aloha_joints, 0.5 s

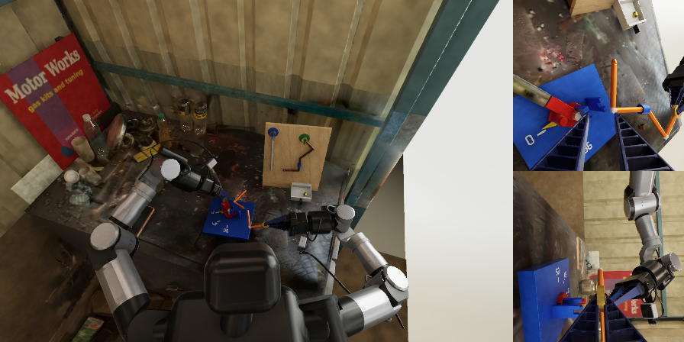R joints -30 -64 23 -91 -156 70 88, 358 -110 136, -6 100 -3, 1 3 100, 7. L joints -91 56 -58 -67 124 74 89, 485 37 152, 8 -71 -70, -53 -62 57, 30. Camera -115 -40 1040, 63 -4 -78, -6 -100 0
[-1.593, 0.981, -1.017, -1.162, 2.172, 1.286, 1.551, 0.29, -0.526, -1.126, 0.407, -1.580, -2.725, 1.224, 1.528, 0.07]

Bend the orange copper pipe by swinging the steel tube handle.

[-1.599, 0.936, -0.996, -1.071, 2.211, 1.358, 1.639, 0.29, -0.526, -1.126, 0.407, -1.580, -2.725, 1.224, 1.528, 0.00]
